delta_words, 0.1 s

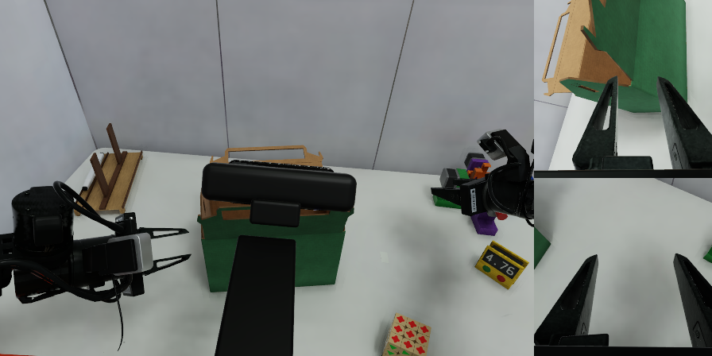R 336 422 492, -42 48 77, 89 7 44, 57. L -135 406 344, 80 34 50, 17 67 -72, 29. Camera 593, 0 63 78, 100 0 0

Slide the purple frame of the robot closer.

R right 34 down 13 away 8 tipnear 3 cw 9 tipright 2 close 1 L right 2 up 8 away 11 tipnear 7 cw 3 tipright 3 open 1
